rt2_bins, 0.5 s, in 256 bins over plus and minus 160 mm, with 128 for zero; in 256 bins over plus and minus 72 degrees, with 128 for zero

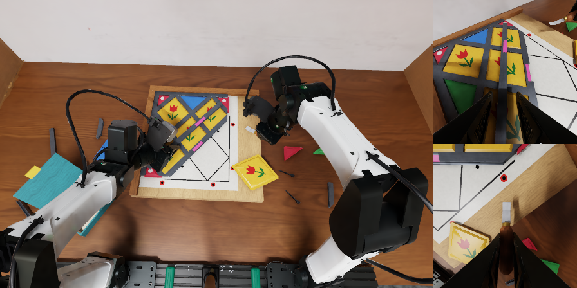R 381 -145 131, 17 21 -96, 76 -64 0, 18. L 349 126 111, 58 -50 -64, -66 -75 -1, 36. Camera 48 -1 751, 43 -1 -90, 1 -100 2

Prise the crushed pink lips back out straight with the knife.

0 128 128 128 128 128 128 255 128 126 129 128 127 127 153
